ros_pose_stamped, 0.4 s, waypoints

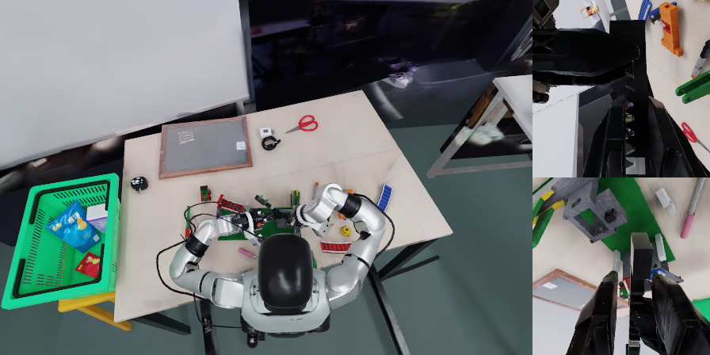R 228 -27 194, 22 38 -90, -86 50 0, 26. L 241 10 199, 30 -91 -30, 23 37 -90, 15. Camera -153 31 1095, 51 2 -86, -1 -100 -2
right_pose: {position: {x: 0.2276, y: -0.0265, z: 0.1936}, orientation: {x: -0.485, y: 0.845, z: 0.113, w: 0.197}}
right_gripper: {position: 0.0258}
left_pose: {position: {x: 0.2406, y: 0.0103, z: 0.1994}, orientation: {x: 0.008, y: 0.806, z: -0.561, w: 0.190}}
left_gripper: {position: 0.0145}

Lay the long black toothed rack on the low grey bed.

right_pose: {position: {x: 0.2290, y: -0.0221, z: 0.1806}, orientation: {x: -0.489, y: 0.842, z: 0.113, w: 0.197}}
right_gripper: {position: 0.0254}
left_pose: {position: {x: 0.2408, y: 0.0104, z: 0.1995}, orientation: {x: 0.008, y: 0.806, z: -0.561, w: 0.190}}
left_gripper: {position: 0.0000}
